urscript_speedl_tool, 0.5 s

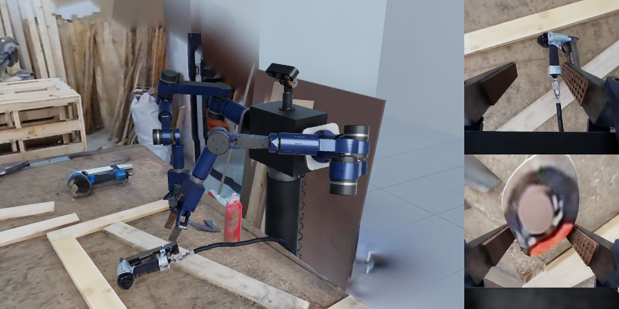R -215 818 1554, 0 100 -1, -99 0 17, 68. L -186 655 1106, -45 88 -12, -31 -3 95, 62. Base. Camera 841, 0 34 94, 100 0 0

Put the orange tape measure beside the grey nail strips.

speedl(in_tool([0.000, -0.002, 0.014, -0.01, -0.01, 0.00]), a=5) # right
rq_move(0) # right
speedl(in_tool([0.000, 0.000, 0.000, 0.00, 0.00, 0.00]), a=5) # left
rq_move(37) # left
set_base([0.000, 0.000, 0.000])
